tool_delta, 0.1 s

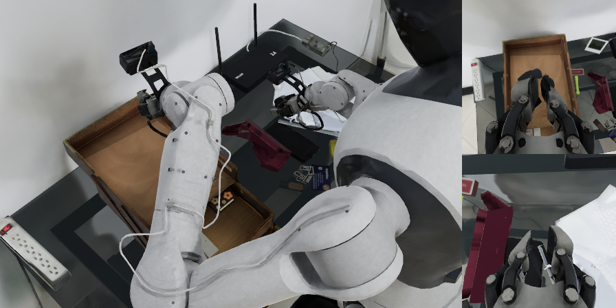R 134 1088 1049, -63 68 37, 61 14 78, 22. L -175 775 772, -50 60 63, 79 1 62, 0. Camera 1137, 0 78 63, 100 0 0

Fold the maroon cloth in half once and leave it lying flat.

R497500506500500500499 L500500500
